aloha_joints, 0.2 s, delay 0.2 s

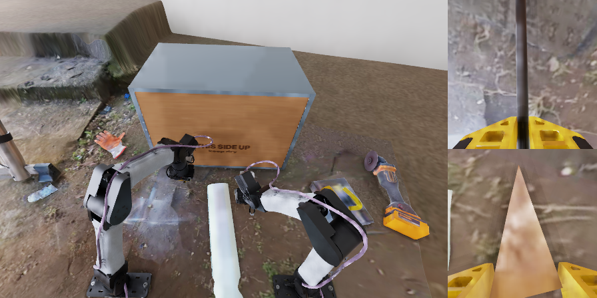R joints 34 97 48 -10 15 22, 337 -136 31, 56 6 -82, 12 -99 1, 49. L joints -26 116 94 -60 -5 -23, 382 136 80, 17 2 -98, -6 -100 -3, 9. Camera -100 -41 807, 67 1 -74, 1 -100 0
[-0.460, 2.024, 1.641, -1.042, -0.089, -0.395, 0.09, 0.593, 1.685, 0.829, -0.169, 0.263, 0.390, 0.52]

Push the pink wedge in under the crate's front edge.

[-0.461, 2.017, 1.640, -1.025, -0.096, -0.397, 0.00, 0.610, 1.754, 0.908, -0.141, 0.298, 0.411, 0.41]
